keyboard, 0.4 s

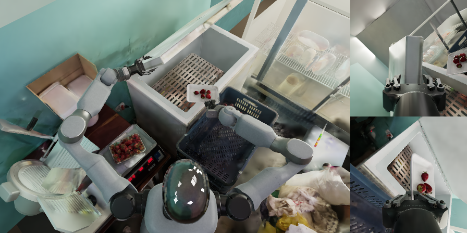R 216 1126 768, -27 63 73, 4 -75 66, 6. L -99 904 895, 78 19 59, 36 64 -68, 62. Camera 1449, 2 86 51, 100 -2 0

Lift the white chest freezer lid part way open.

R> a37 f11 w41 e2 x3 L> d4 w3
